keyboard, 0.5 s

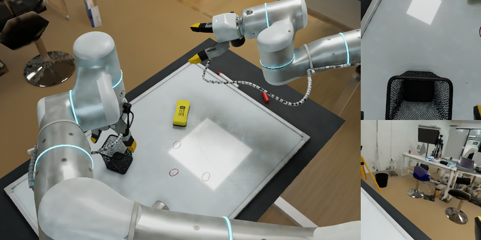R 29 781 938, -93 35 10, 5 -15 99, 134. L -211 901 584, 1 100 0, 93 0 -36, 110. Camera 1018, 0 79 61, 100 0 0

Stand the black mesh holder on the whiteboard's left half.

L> f13 s1
